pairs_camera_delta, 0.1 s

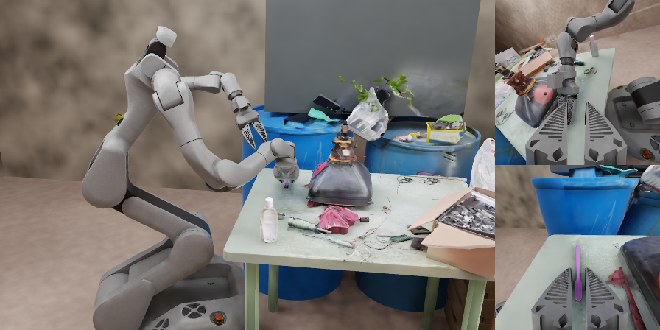R 169 65 2169, 9 32 94, 99 4 -10, 32. L 55 -83 2111, 40 83 -38, -91 41 -7, 42. Base. Camera 827, 0 -94 -34

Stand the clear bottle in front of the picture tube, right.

R: position x=-1 y=-19 z=-17 rotation rx=+0.3 ry=-0.1 rz=-0.3 grip=+1 | L: rotation rx=+0.0 ry=+0.0 rz=+0.1 grip=+2 | base forward=+0 left=+0 turn_left=+0.0
